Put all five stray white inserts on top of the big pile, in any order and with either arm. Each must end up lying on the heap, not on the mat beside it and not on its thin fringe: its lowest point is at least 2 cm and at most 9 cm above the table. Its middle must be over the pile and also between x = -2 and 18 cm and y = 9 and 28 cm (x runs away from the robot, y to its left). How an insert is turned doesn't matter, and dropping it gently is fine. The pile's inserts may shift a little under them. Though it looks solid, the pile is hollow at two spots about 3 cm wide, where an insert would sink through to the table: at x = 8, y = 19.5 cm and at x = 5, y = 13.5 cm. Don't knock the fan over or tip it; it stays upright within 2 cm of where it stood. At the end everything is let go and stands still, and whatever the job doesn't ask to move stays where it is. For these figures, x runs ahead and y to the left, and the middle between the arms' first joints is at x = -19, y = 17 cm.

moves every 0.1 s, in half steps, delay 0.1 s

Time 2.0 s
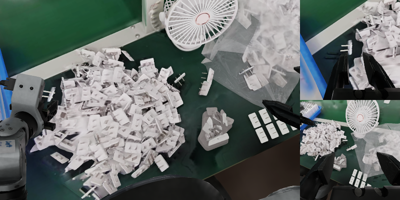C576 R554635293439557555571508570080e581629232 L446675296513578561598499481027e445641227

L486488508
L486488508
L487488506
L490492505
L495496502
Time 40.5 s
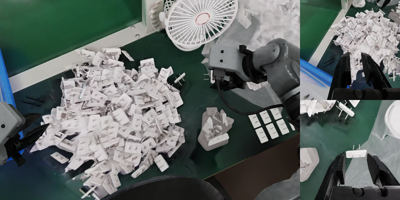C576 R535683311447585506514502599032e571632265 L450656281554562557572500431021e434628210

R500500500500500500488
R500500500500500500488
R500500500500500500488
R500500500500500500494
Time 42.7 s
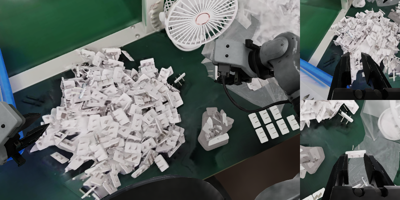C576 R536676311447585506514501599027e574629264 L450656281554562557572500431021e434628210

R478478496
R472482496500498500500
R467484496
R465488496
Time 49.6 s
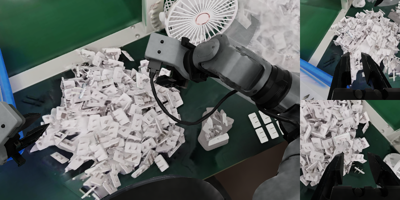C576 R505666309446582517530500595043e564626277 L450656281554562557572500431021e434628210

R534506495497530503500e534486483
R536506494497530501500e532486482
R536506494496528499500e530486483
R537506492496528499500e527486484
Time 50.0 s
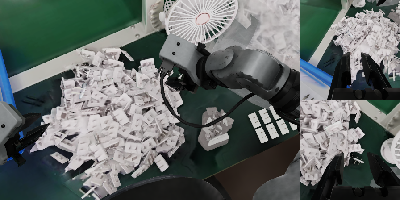C576 R512668309450583525546500589043e569623274 L450656281554562557572500431021e434628210

R535504492496526499500e524486486
R531502490494522498500e522488487
R526502493497518497500e514490490
R521502495497516497500e511492493
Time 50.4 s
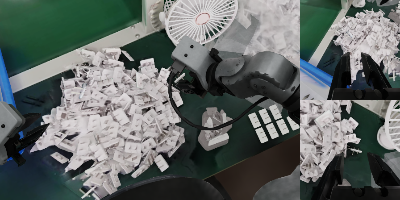C576 R517668308455584530557501582043e573621272 L450656281554562557572500431021e434628210

R515502495497512497500e508494495
R508502496498506499500e505498498
R505502498
R505502498
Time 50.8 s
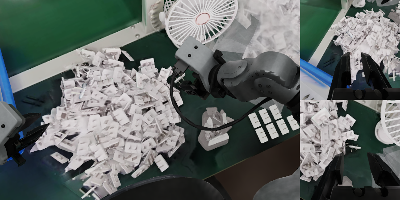C576 R519668308458585531560501580043e574620271 L450656281554562557572500431021e434628210

R506502500
R506502500
R504502501
hold
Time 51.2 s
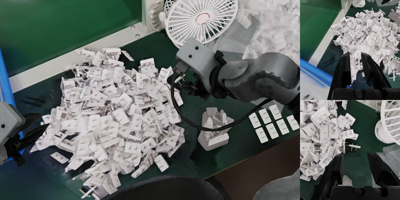C576 R519668307458585531560501580043e574620271 L450656281554562557572500431021e434628210

hold
R499512504500504500500
R496522505500506500500
R493530506500506500500
R496530505498506499500
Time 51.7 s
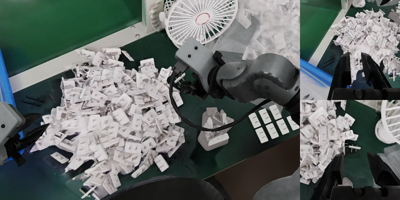C576 R518671308458585532563501578043e573622271 L450656281554562557572500431021e434628210

R496528505
R497526503499504497500
R495524502501504498500
R495520502
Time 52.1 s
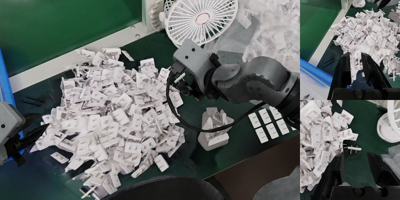C576 R518675309459585533565502576043e572625271 L450656281554562557572500431021e434628210

R494516504500504500500
R497516503
R494516500
R495512502
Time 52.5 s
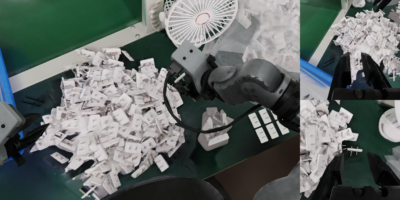C576 R518678310461585534567501574043e570626271 L450656281554562557572500431021e434628210

R493510502
R494510500
R492510499
R492510499
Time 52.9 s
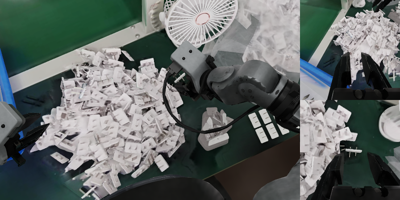C576 R517679310461585534567501574043e570627271 L450656281554562557572500431021e434628210

R492510499
R493510502
R491510501
R491510501
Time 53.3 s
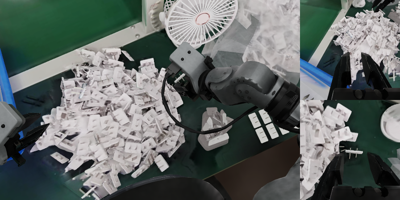C576 R517681311461585534568501574043e569628271 L450656281554562557572500431021e434628210

R492508499
R492508499
R492506499
R492504499
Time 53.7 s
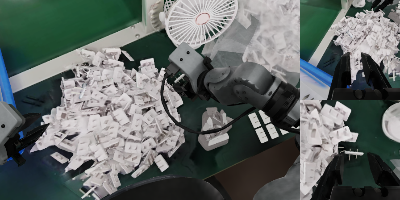C576 R516683311461585534568501574043e568628271 L450656281554562557572500431021e434628210

R494500500
R494500498
R494500498
R494500498
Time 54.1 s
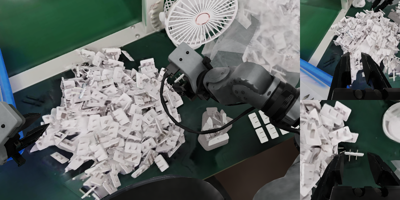C576 R516683311461585534567501574043e568629271 L450656281554562557572500431021e434628210

R494500498
hold
hold
hold
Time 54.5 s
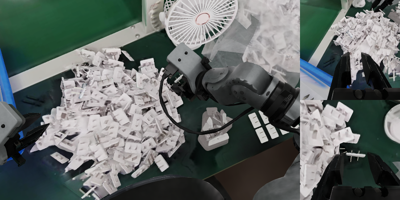C576 R516683311460585534567501574043e568629271 L450656281554562557572500431021e434628210

hold
R500500500500500500494
R500500500500500500494
R500500500500500500488
R500500500500500500488
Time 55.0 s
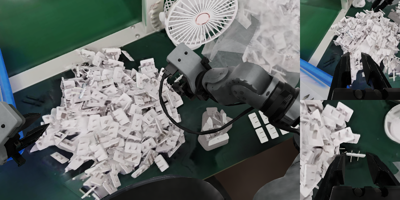C576 R516683311460585534567501574035e568629271 L450656281554562557572500431021e434628210

R501500498500500500488
R500500500500500500488
R500500500500500500488
R503500499500500500488
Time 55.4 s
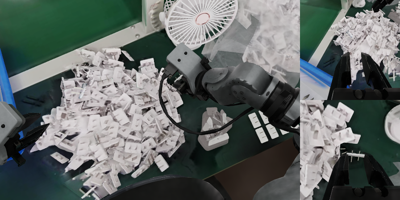C576 R515683311460585534567501575026e568629271 L450656281554562557572500431021e434628210

R502500501501500498494
R502500501501500498494
R503490499500500500494
R503476497500500500504
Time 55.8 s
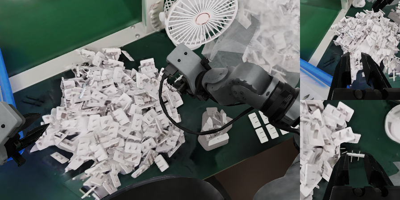C576 R516683311461585534566501575026e568628271 L450656281554562557572500431021e434628210

R504466495
R505464493
R501470496
R501482498
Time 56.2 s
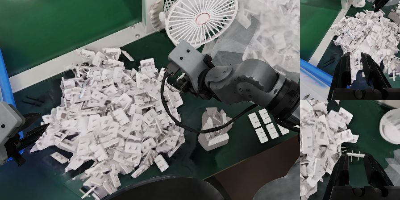C576 R517677310461585534566500575026e569627271 L450656281554562557572500431021e434628210

R501492498
R499496502
R499496502
hold
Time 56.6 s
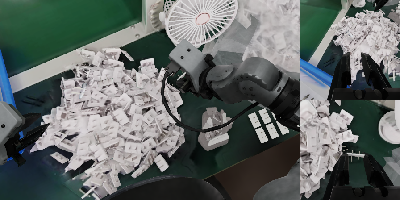C576 R516676310461585534566501575026e570626272 L450656281554562557572500431021e434628210

hold
R492488499500492500500
R486480497500484500500
R481474493500478500500
R483478489498476499500
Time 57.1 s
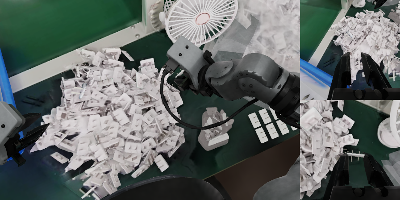C576 R514673310458585532561501579026e569624273 L450656281554562557572500431021e434628210

R488486491498482499500
R488486493501482498500
R484486492501478498500
R479480494501474498500
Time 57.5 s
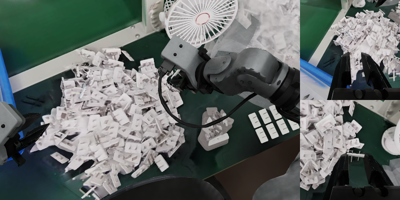C576 R511669309454585526551501586026e568621276 L450656281554562557572500431021e434628210

R483486494499476497500
R483488494499476497500
R483488494499476497500
R481486495501474498500
